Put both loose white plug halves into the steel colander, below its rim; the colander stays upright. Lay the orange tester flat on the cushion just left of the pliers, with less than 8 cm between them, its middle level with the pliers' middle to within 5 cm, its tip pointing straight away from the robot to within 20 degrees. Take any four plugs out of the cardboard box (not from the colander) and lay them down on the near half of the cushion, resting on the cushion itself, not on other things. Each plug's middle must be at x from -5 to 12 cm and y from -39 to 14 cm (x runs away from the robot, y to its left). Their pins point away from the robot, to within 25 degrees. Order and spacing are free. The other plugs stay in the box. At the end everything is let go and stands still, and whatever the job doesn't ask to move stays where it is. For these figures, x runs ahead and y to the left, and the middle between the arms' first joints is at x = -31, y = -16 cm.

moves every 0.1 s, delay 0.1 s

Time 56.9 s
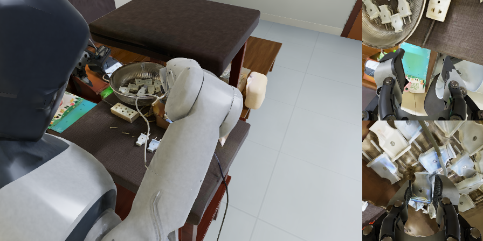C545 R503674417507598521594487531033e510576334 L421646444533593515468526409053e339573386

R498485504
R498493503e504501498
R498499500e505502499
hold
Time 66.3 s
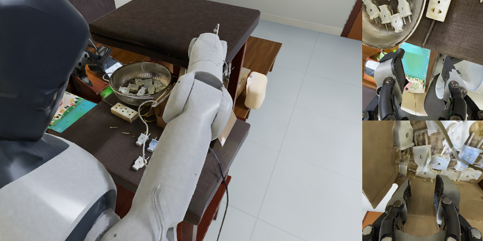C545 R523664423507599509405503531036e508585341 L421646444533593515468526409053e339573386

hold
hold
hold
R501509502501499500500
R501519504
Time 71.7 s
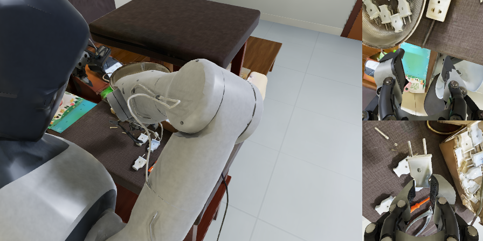C545 R470660399502589546587476543022e512563319 L421646444533593515468526409053e339573386

R479508490498517508490
R478509490497516508490
R479508490497516508490
R480508491498517508490
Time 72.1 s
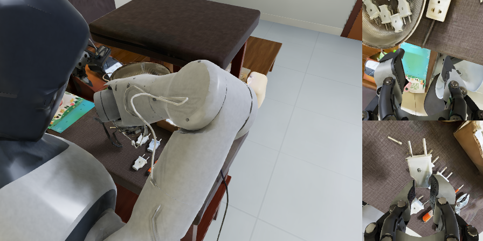C545 R463664395504590543597487519022e512567323 L421646444533593515468526409053e339573386

R479507492498517508490
R478508491497516508490
R478508491497517508490e493509514
R479508491496517508490e488505512
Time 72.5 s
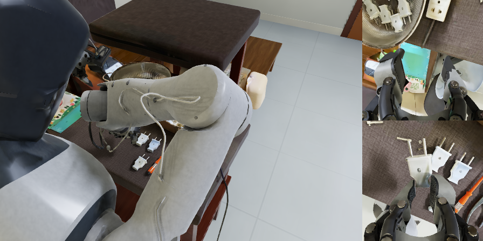C545 R455667391504592538600499493022e512572329 L421646444533593515468526409053e339573386

R482506492497517506490
R481506493497518506490
R480507491497518506490e472490505
R480507493497518505490e463482499
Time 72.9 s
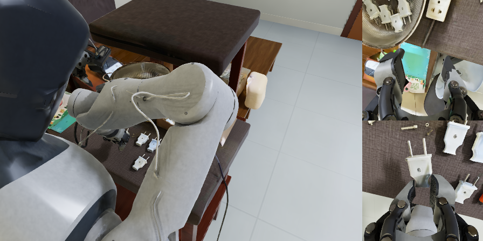C545 R447670386503595532594508466022e505572333 L421646444533593515468526409053e339573386

R485508495498517503490
R488509497498516502490
R493507498499510501490e474490497
R496508501501504500490e480493498
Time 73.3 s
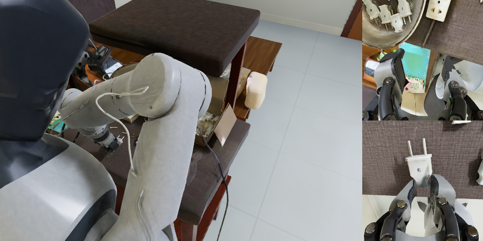C545 R442673384505596527584511446022e495568333 L421646444533593515468526409053e339573386

R500510501
R500511500
R499509499
R499508499499501500490
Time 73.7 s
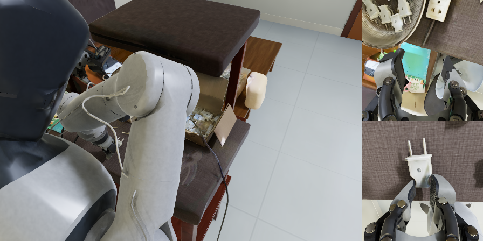C545 R442676384506596528583510446022e490567333 L421646444533593515468526409053e339573386

R499508499
R498507501
R498507500
R499505501500501500523
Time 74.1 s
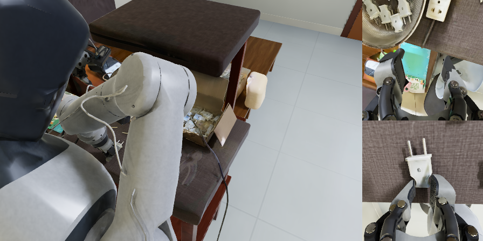C545 R441679383507596528583510445022e489569334 L421646444533593515468526409053e339573386

R500503501500501500523
R500501501500500500516
hold
hold
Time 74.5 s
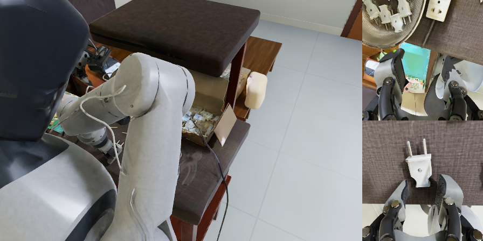C545 R441679383507596527583510445043e489569334 L421646444533593515468526409053e339573386

hold
R500489501
R500477500
R499463502
R499458502
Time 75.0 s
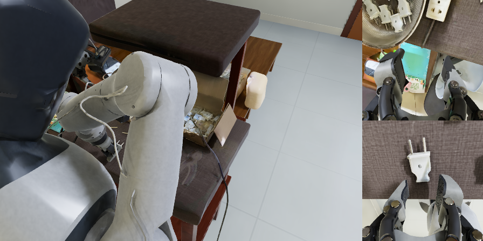C545 R441672383507596526583509445043e490566331 L421646444533593515468526409053e339573386

R499455503
R499456503e497477473
R498472503e494483480
R502488505
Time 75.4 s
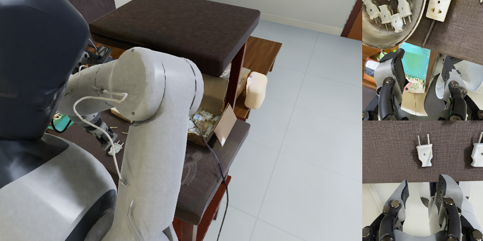C545 R441657383506596527583510445043e491560325 L421646444533593515468526409053e339573386

R501499501
hold
hold
hold
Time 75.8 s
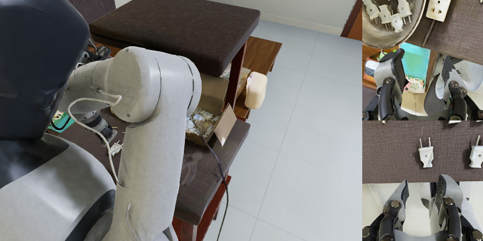C545 R441657383507596527583510445043e491559323 L421646444533593515468526409053e339573386

hold
hold
hold
hold
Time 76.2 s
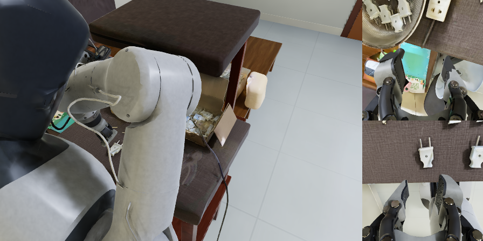C545 R441657383507596527583510445043e490559323 L421646444533593515468526409053e339573386

hold
hold
hold
hold
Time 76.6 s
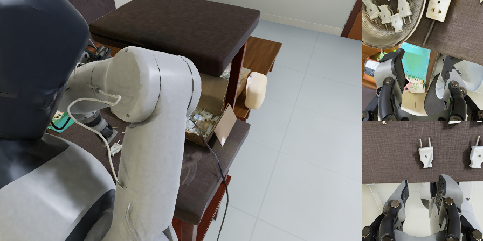C545 R441657383507596527583510445043e490559323 L421646444533593515468526409053e339573386

done
